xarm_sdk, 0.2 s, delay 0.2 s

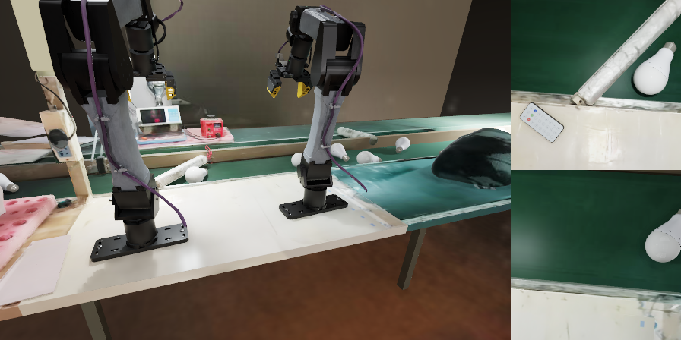R 278 -268 298, 47 2 -88, 2 -100 -1, 93. L 269 181 304, 47 1 -88, 3 -100 0, 93. Camera -526 150 366, 87 -33 -37, -35 -94 0
right.set_servo_cartesian([277.9, -268.1, 298.2, -179.2, -28.0, 0.5])
right.set_gripper_position(850)
left.set_servo_cartesian([268.6, 180.7, 303.7, 179.8, -28.1, 1.8])
left.set_gripper_position(850)

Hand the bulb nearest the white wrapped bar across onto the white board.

right.set_servo_cartesian([284.5, -234.5, 277.0, -175.3, -24.2, -5.1])
right.set_gripper_position(804)
